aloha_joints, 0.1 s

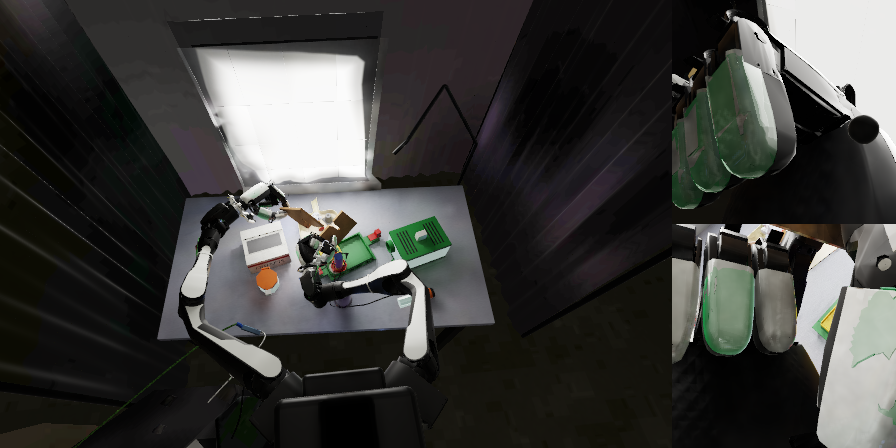R joints -32 -113 79 77 72 113, 488 -4 146, 46 -79 -40, -76 -59 29, 7, tips 47 88 66, 47 55 69, 23 73 8, 36 71 -7, 49 71 -22. L joints 26 -68 110 -131 56 133, 530 140 278, -39 -91 -10, 89 -41 21, 7, tips 29 -89 73, 28 -54 75, 18 -73 13, 35 -70 1, 50 -70 -13. Camera -133 8 1280, 51 -2 -86, -9 -100 -2
[0.447, -1.191, 1.918, -2.290, 0.970, 2.313, 0.07, 0.029, -0.089, 0.073, 0.028, -0.054, 0.075, 0.018, -0.073, 0.013, 0.035, -0.070, 0.001, 0.050, -0.070, -0.013, -0.562, -1.980, 1.375, 1.343, 1.252, 1.971, 0.07, 0.047, 0.088, 0.066, 0.047, 0.055, 0.069, 0.023, 0.073, 0.008, 0.036, 0.071, -0.007, 0.049, 0.071, -0.022]

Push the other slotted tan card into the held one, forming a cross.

[0.349, -1.261, 1.990, -2.203, 1.051, 2.375, 0.00, 0.029, -0.090, 0.073, 0.028, -0.054, 0.075, 0.018, -0.073, 0.013, 0.035, -0.070, 0.001, 0.050, -0.070, -0.013, -0.562, -1.980, 1.375, 1.343, 1.252, 1.971, 0.00, 0.047, 0.088, 0.066, 0.047, 0.055, 0.069, 0.023, 0.073, 0.008, 0.036, 0.071, -0.007, 0.049, 0.071, -0.022]
